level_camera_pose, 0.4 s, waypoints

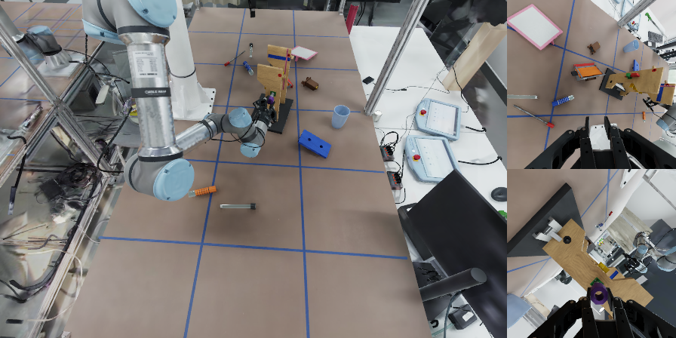R 77 807 956, 30 0 95, -67 -71 21, 34. L -3 662 1467, 6 89 -45, 12 -45 -88, 33. Camera 1008, 0 82 58, 100 0 0
R519702489530500595433429521034 L499665617506589455512455412033

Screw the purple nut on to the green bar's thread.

R520702490530500595433429521000 L499665617506589455512455412032
